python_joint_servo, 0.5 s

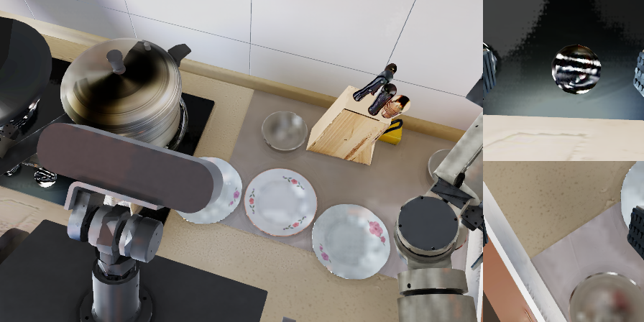R joints -148 -106 -16 -41 93 -129 7, 348 -433 202, -45 8 -89, 53 83 -19, 76. L joints -13 32 -18 -117 109 -88 121, 320 447 83, 28 -1 -96, 3 -100 2, 76. Camera 17 -146 999, 43 14 -89, 30 -95 0
right.servo_j([-2.585, -1.857, -0.276, -0.723, 1.617, -2.257, 0.125])
right.gripper.move(0.076)
left.servo_j([-0.218, 0.562, -0.310, -2.036, 1.900, -1.532, 2.118])
left.gripper.move(0.076)

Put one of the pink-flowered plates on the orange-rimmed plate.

right.servo_j([-2.607, -1.874, -0.244, -0.453, 1.635, -2.222, 0.353])
